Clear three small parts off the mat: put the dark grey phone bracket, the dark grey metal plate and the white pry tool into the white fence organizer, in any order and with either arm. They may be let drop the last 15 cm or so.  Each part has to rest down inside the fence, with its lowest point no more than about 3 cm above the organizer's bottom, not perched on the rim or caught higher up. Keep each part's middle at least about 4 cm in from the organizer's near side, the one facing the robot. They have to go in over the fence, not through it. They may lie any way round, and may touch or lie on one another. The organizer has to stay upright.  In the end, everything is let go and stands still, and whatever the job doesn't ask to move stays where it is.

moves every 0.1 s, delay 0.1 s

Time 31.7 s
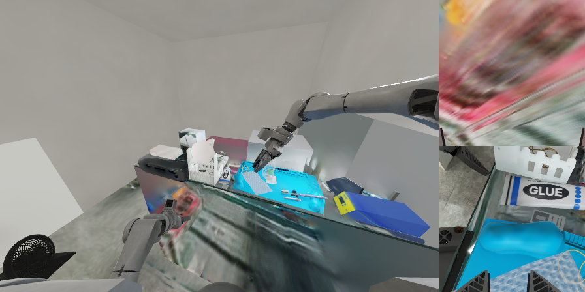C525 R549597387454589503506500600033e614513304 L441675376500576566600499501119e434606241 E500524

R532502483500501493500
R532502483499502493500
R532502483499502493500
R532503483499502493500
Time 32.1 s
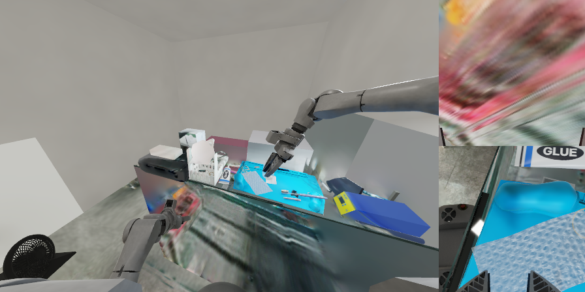C525 R561598380463593502508501600033e619510297 L441675376500576566600499501119e434606241 E500524

R531503483499502493500
R531503483499502492500
R531504483499502491500e506488486
R530504482499502490500e504486487
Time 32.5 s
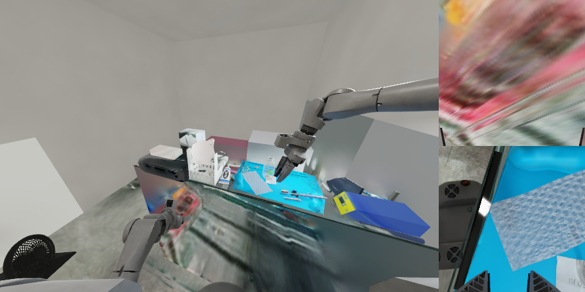C525 R575602370474597500511503599033e623508291 L441675376500576566600499501119e434606241 E500524

R529501486500502489500
R518500493501502493500
R516502493500502493500
R520506490499502492500
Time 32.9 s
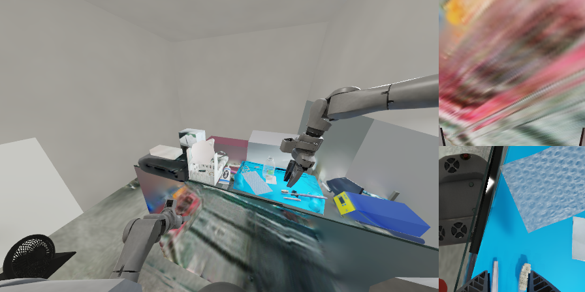C525 R583603366485599500513502599033e624504288 L441675376500576566600499501119e434606241 E500524

R519506490500502492500
R512503495500501494500e497487498
R509504497500501496500e496487501
R507504500501500496500
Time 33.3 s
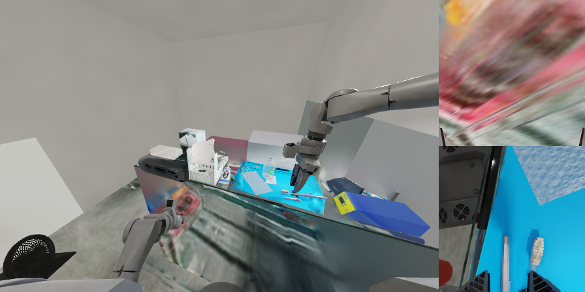C525 R589605362494600499516502599033e623502287 L441675376500576566600499501119e434606241 E500524

R506505498500500497500
R506506496500501497500
R506506497
R506505497
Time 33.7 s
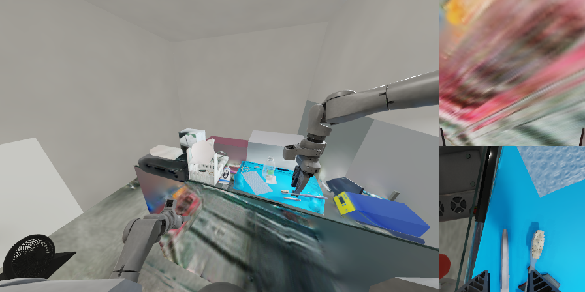C525 R590607362497600500516501599033e623500287 L441675376500576566600499501119e434606241 E500524

R506504498500501498500
R506504499
R506504498500500497500
R506504498
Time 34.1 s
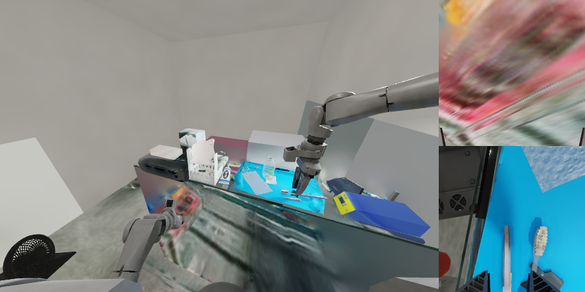C525 R591608361498600500516501599033e623500287 L441675376500576566600499501119e434606241 E500524

R505503499
R504502499
R504502500
R504501500
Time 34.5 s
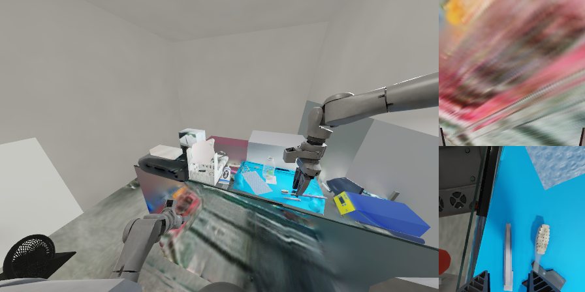C525 R591609361499600500516501599033e623500287 L441675376500576566600499501119e434606241 E500524

R502501500
hold
hold
hold
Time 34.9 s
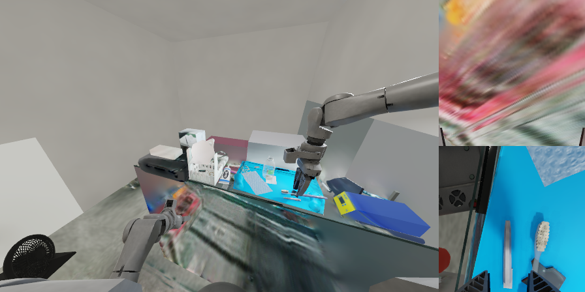C525 R592609361500600500516500599033e623500287 L441675376500576566600499501119e434606241 E500524

R497507500499501500490
R492514500499501500490
R493510500500501500495
R496510499
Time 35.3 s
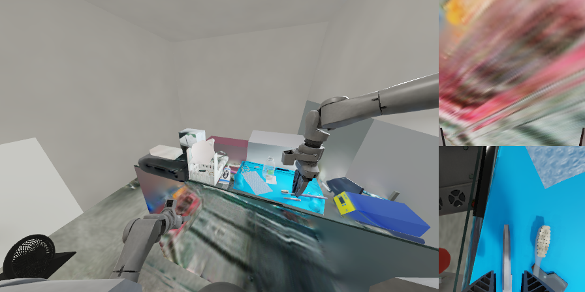C525 R591613361501600499517501599022e622501289 L441675376500576566600499501119e434606241 E500524

R496511500
R496512499
R496507499
R497505499
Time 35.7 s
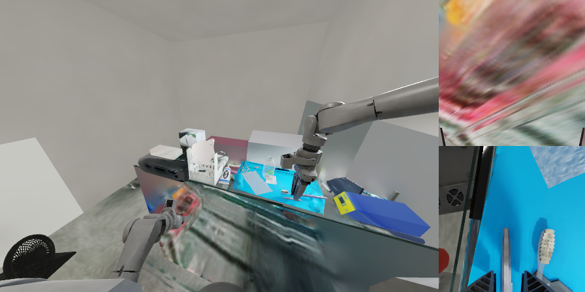C525 R591617361501600499517500599022e622503290 L441675376500576566600499501119e434606241 E500524

R497505500
R497506500
R497504500
R496504500
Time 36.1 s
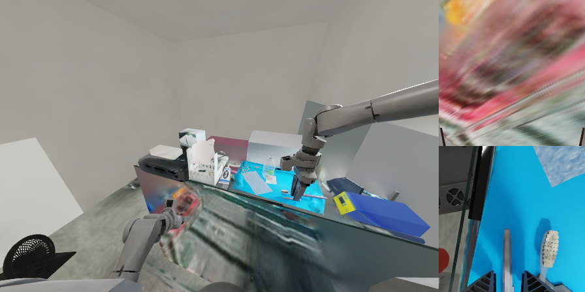C525 R591619361501600499517501599022e622504291 L441675376500576566600499501119e434606241 E500524

R496504500
R497503500
R497502500
R497502501
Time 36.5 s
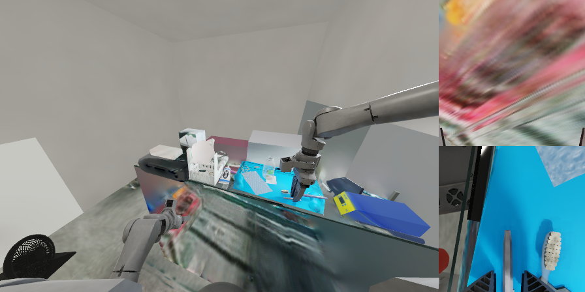C525 R591620360501600499517501599022e622504291 L441675376500576566600499501119e434606241 E500524

R497501501
R496500501
R496499501
R497499501
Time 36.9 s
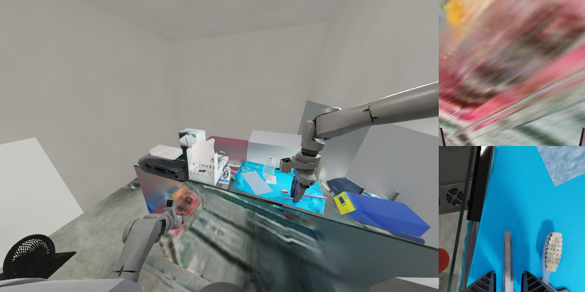C525 R590621360501600499517501599022e622505291 L441675376500576566600499501119e434606241 E500524

R498499501
R498499501
hold
hold
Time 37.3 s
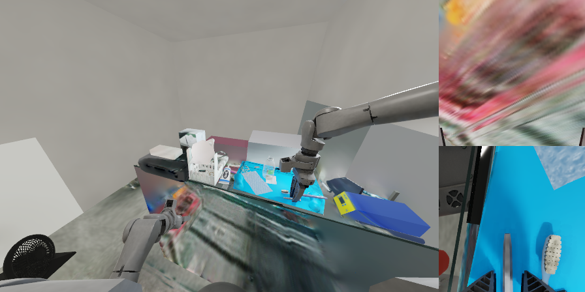C525 R590620361500600499517501598022e622505291 L441675376500576566600499501119e434606241 E500524

hold
R500500500499500500495
R500500500499500500495
R500501499500500500492
R500501499500500500493
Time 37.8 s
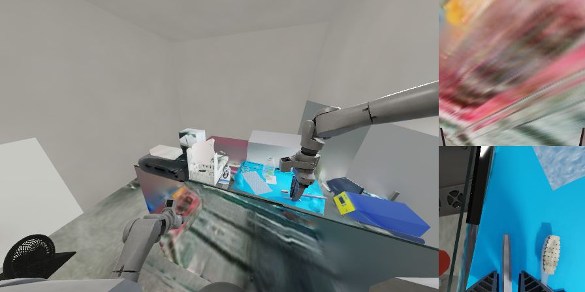C525 R590620361500600499517501598013e622505291 L441675376500576566600499501119e434606241 E500524

R500500500500500500495
R501500500500500500495
R501500500500500500495
R501500500500500500495
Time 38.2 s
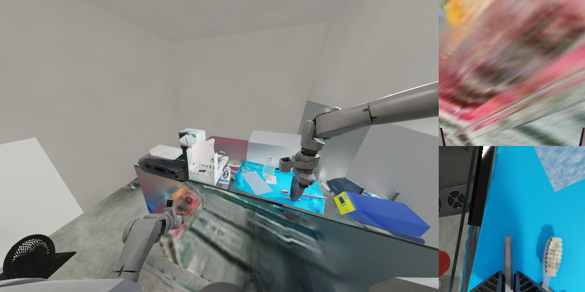C525 R590620361500600499517501598008e622505291 L441675376500576566600499501119e434606241 E500524

R501500500500500500495
R500500500500500500495
R500500500500500500506
hold
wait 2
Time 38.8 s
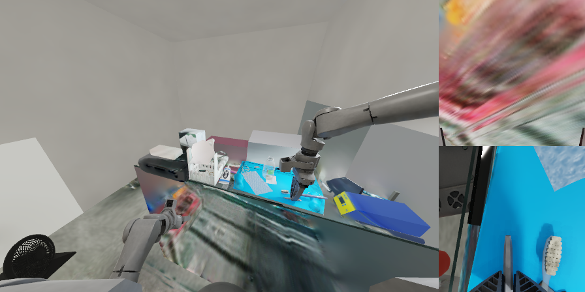C525 R590620361500600499517501598008e622505291 L441675376500576566600499501119e434606241 E500524

R499494501
R499487501
R492478505500500502500
R487472509500500503500
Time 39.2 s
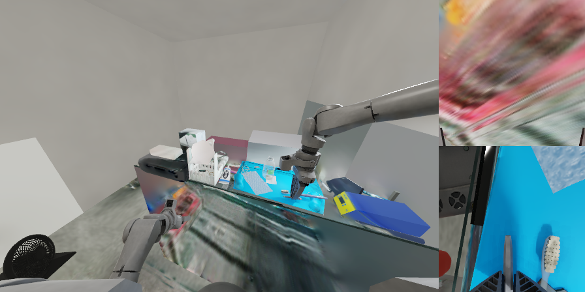C525 R589617361499600498517502598008e622503291 L441675376500576566600499501119e434606241 E500524

R480472514501499505500
R476475515501499505500
R473480515501500506500
R472484515501500506500
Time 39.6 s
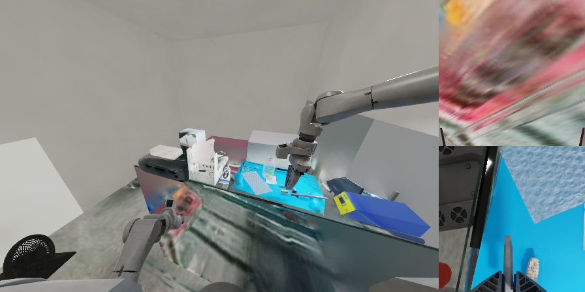C525 R579605367491600500517502599008e619500293 L441675376500576566600499501119e434606241 E500524

R472488514500500506500
R471489515500499506500
R470491515500499506500
R469493515500500506500
